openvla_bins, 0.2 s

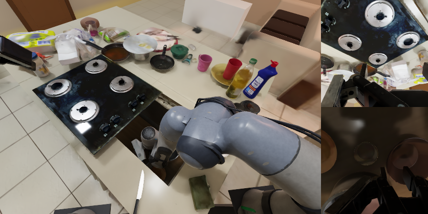R -72 298 989, -4 49 87, -49 -77 41, 33. L -347 -93 326, -12 8 99, -99 5 -13, 88. Camera 1077, 5 -58 -81

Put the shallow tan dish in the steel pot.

133 147 117 100 127 127 99 128 128 128 128 128 128 254
